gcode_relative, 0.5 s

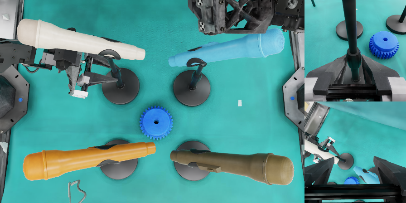R 72 -81 438, 52 48 -70, 44 -86 -26, 69. L 44 107 137, -11 -91 -40, -99 13 -1, 23. Camera -161 5 798, 20 1 -98, 1 -100 -1

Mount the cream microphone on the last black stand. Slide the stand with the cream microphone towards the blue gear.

T1 G91 G1 X0.0 Y0.0 Z0.0 A0.0 B0.0 C0.0 S70.2
T2 G91 G1 X0.4 Y-0.4 Z-5.8 A0.0 B0.0 C0.0 S0.0
